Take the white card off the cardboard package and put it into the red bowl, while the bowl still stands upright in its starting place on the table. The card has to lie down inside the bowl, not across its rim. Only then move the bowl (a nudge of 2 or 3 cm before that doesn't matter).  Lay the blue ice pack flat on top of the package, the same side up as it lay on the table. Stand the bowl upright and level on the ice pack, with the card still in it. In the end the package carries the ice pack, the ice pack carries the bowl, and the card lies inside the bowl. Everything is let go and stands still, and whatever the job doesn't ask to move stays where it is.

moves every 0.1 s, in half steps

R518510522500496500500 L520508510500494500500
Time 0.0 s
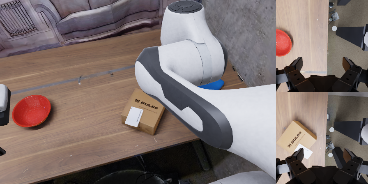C554 R525649345502600497529496405085e559561235 L404646312499600500528500404085e439561200

R537520542500492500500 L540518518500488500500
R551528559500490500500 L557524527500482500500
R566540572498488499500 L571534534500478500500
R570546579497486497500 L577542535498478499500
R571546584497484497500 L578546538499476498500
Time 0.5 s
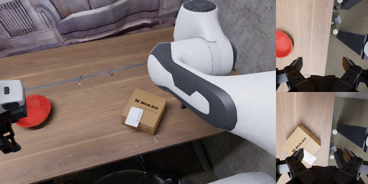C554 R533652354500600499534499406085e558558241 L413648316498600501538501407085e440560201

R555538568495488496500 L560540530499482498500
R555536568495488496500 L559540532499480498500
R556536571497486495500 L561540533499480498500
R565538578499484496500 L571542536499476498500
R556534565497486495500 L562536529497482497500
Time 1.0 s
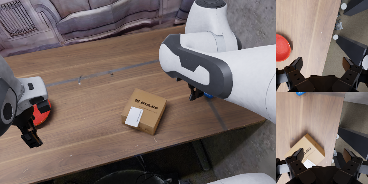C554 R542658365499600499540499408085e556555253 L423653321498600501548502412085e440558206

R560536566497486495500 L564538531497482497500
R560538570497486495500 L567536535497480497500
R566540578499484496500 L573538541499476498500
R558536565497488495500 L563532535499482498500
R562538566497488495500 L566534536497482497500
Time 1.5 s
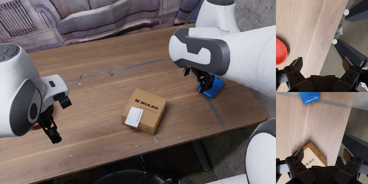C554 R551662376499600499546499411085e554553266 L433658325497600501558502418085e440557212

R560540570497486497500 L568536537497480495500
R567542576497484497500 L575538541497476495500
R554538564497488497500 L565534534497480495500
R555540568498488499500 L569534535497480495500
R554542572498488501500 L571536536497480495500
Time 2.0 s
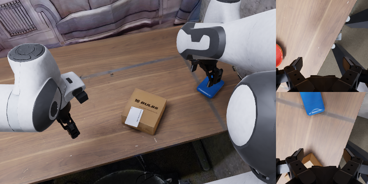C554 R561667386502600499552498415085e553554278 L443663330498600501567502426085e440555219

R556544577499486502500 L578538540499478496500
R548538564498490501500 L567534533497482495500
R551540567498490501500 L569536533497480495500
R550542571497488503500 L571536536497480495500
R556544579499486504500 L576538539497476495500
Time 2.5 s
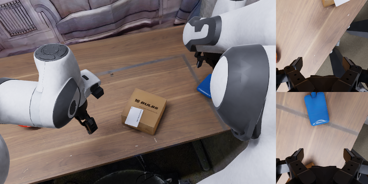C554 R570672396502600499558498419085e551556291 L454667335498600501575502434085e440554227

R548538569499490504500 L563534533497482497500
R552542570499490502500 L564536536497482497500
R554544572499490502500 L564538538498480499500
R558546580501488502500 L567540541498478499500
R547540566499490504500 L556536536498482499500
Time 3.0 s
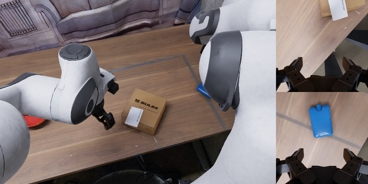C554 R580677407502600499563498422085e551561304 L465671340499600501583501444085e439554237

R550542571499488504500 L558538536498482499500
R551544574499488504500 L559538541498480499500
R556544579499486504500 L567540543498478499500
R543538565499488504500 L556536536498484499500
R545542568498488506500 L560538537497482497500
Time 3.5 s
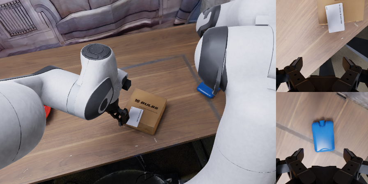C554 R590682418503600500568499426085e553568316 L475676345499600501589502454085e438555247

R543542567498488506500 L562538537497482497500
R543540567498488506500 L564538538499480498500
R541538564496490505500 L563536533499484498500
R535536556496490505500 L558534528499486498500
R527532550498492508500 L549530523499488498500
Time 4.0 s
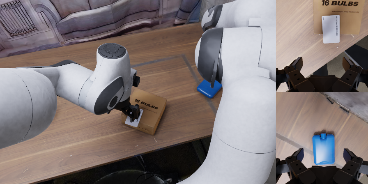C554 R598687427503600500572498430085e556576325 L484680349499600501593501463085e436557258

R518528543498492508500 L540524520499490498500
R514524536498494508500 L534522519498492499500
R510520530498494506500 L528520517498494499500
R507518525500494506500 L525518514498494499500
R506518523500494508500 L523518513
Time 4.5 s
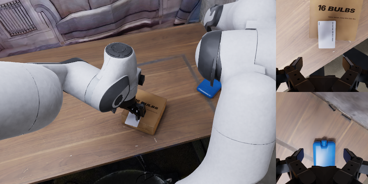C554 R601690432503600500573498432085e558581330 L488681351500600501594500467085e436559263

R506518521500494508500 L521518513498494499500
R508518521498496508500 L519518512
R505516518498496506500 L516518509
R500516515498498506500 L512516508
R497514512498498506500 L508516507
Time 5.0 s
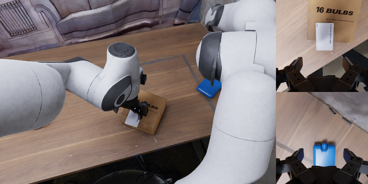C554 R603690434503600500574498433085e559583331 L490682352501600500595499469085e436560265

R494512507498498508500 L507514506
R494512505500498508500 L507514506
R494510505500498508500 L507512506
R498510506 L507512506
R501508504 L505510504
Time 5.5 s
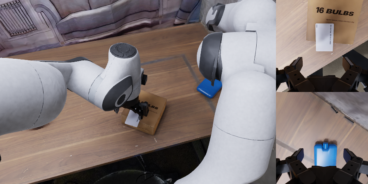C554 R603691435500600500575500433085e559584332 L491683352500600500595500469085e436560266

R501506504 L503506503
hold
hold
R496496499 L498496499
R499496498 L498496499
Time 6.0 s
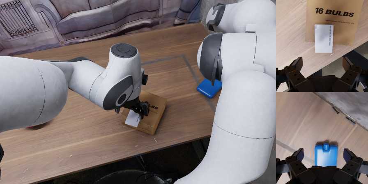C554 R603692436499600500575500434085e560586333 L491684353501600500595499469085e435561268

R499496498 L497496497
R499496496 L497496497
R499496496 L497496497
R499498496 L497496497
R499498496 L497496497
R499498496 L497496497
R499498496 L497496497
R499498496 L497496497
R499498496 L497496497
R499498496 L497496497
R499498496 L497496497
R499498496 L497496497
R499498496 L497498497
R499498496 L497500495
L497502495
L499502496
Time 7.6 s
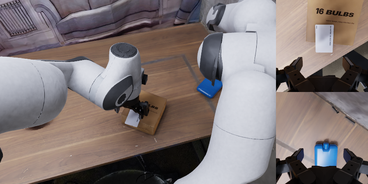C554 R603692435499600500575501434085e560585332 L491684353500600500595500469085e436561267

hold
hold
hold
hold
R508530502501500498460 L504522501500500500490
R514558502501500498460 L507542504500502500490
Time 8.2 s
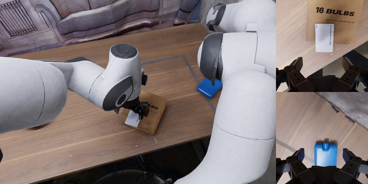C554 R602693434499600499575500434075e560585332 L491684352500600500595500469080e436561267

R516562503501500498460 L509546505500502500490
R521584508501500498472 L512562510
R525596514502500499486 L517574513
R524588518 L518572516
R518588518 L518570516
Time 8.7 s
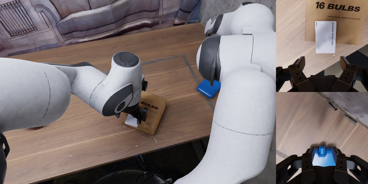C554 R605705432500600498574499433040e561589335 L490691352498600500595502468075e436562270

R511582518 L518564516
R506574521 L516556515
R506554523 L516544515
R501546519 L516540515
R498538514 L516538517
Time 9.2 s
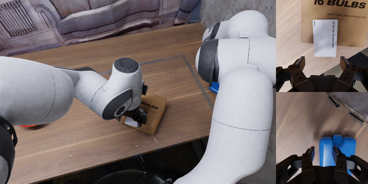C554 R605714432501600498574498433040e562594338 L490697352498600500595502468075e436565274

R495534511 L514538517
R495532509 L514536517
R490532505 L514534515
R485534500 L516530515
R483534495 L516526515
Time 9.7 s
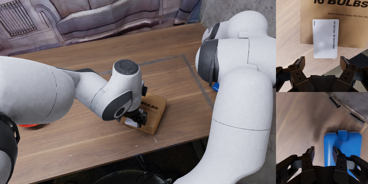C554 R605715432501600499574499433040e561594338 L490698352498600500595502468075e436566276

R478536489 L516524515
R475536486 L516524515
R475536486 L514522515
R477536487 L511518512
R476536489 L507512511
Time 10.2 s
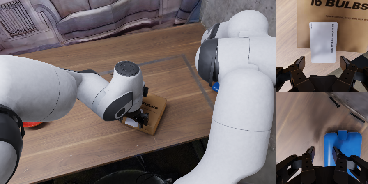C554 R605714432502600501574499433040e561593337 L492701353500600500595500468075e436567278

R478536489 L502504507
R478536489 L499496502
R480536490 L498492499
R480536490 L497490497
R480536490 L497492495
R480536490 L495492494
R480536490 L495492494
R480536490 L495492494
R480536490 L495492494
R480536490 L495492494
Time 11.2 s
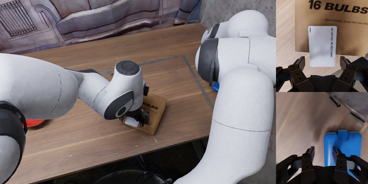C554 R605714432502600501574499433040e561593337 L493702354501600500595499468075e436568280

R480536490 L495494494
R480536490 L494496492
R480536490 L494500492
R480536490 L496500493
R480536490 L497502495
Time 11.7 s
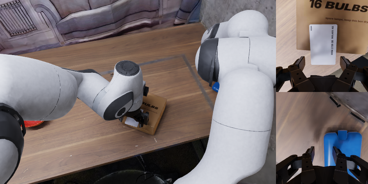C554 R605714432502600501574499433040e561593337 L492701354500600500595500468075e436568279

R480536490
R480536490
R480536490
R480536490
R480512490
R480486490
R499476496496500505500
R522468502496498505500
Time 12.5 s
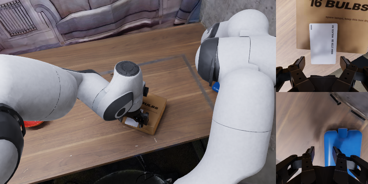C554 R604713431501600500574499433040e561592337 L492701353500600500595500468075e436568279

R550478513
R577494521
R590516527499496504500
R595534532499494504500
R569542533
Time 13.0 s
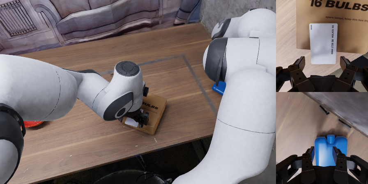C554 R612709430498600499575500434040e565592336 L492701353500600500595500468075e436568279

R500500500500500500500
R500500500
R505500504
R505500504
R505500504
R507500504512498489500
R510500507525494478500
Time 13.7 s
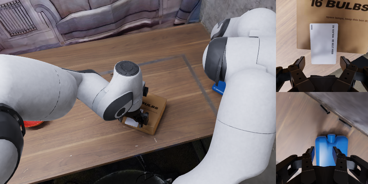C554 R612709431500600502575501434040e564591335 L492701353500600500595500468075e436568279

R513502506529494473500
R509502497527494473500
R511498493524496474500
R509496492518496480500
R512496495515498484500
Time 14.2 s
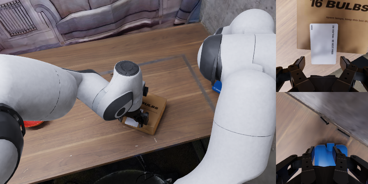C554 R614710433514597519576502435040e561587334 L492701353500600500595500469075e436568279

R515496498513498483500
R518498503513498483500
R517500505516498482500
R513502506513498483500
R513506506510498486500
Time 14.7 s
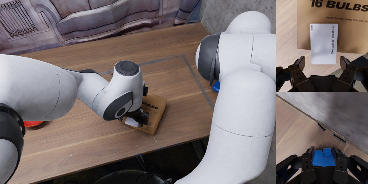C554 R618709433523593529576502435040e559587334 L492701353500600500595500469075e436568279

R512508508510498488500
R516510511510498488500
R519512514510498488500
R517516513507498490500
R516522515504498493500
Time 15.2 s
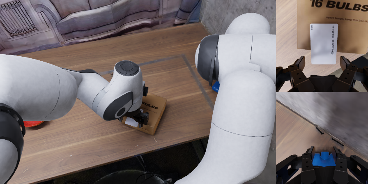C554 R620709433527590534576502435040e559587334 L492701353500600500595500469075e436568279

R516526515502498494500
R518530518
R519530520
R517526522
R515528525
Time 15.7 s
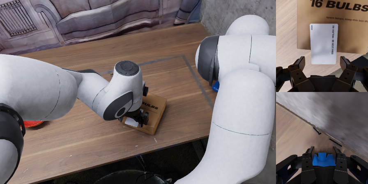C554 R622711432528590534576501435040e560589335 L492701353500600500595500469075e436568279

R513530527
R511534526
R509530526
R507532525
R505534525
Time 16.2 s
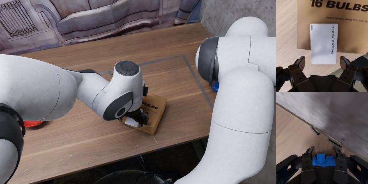C554 R623713433528590534576501435040e561590336 L492701353500600500595500469075e436568279

R505530525
R505528525
R505528525
R505524525
R503520524
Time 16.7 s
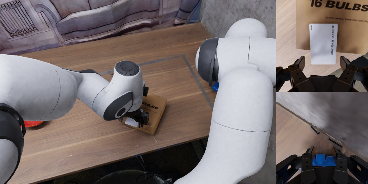C554 R623716433528590534576500435040e561592337 L492701353500600500595500468075e436568279

R503518524
R503516524
R503516524
R503516524
R504516520
R504514516
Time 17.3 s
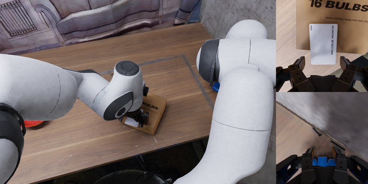C554 R623717435528589535577500436040e562594338 L492701353500600500595500468075e436568279

R503510509
R501502504
hold
R496494499
R497494497
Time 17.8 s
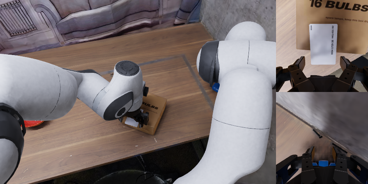C554 R624718436529589535577500436040e563596339 L492701353500600500595500468075e436568279

R497494495
R497496495
R497496495
R497496495
R497496495
R497496495
R497496495
R497496495
R497496495
R496498493
R498500493
R497500495
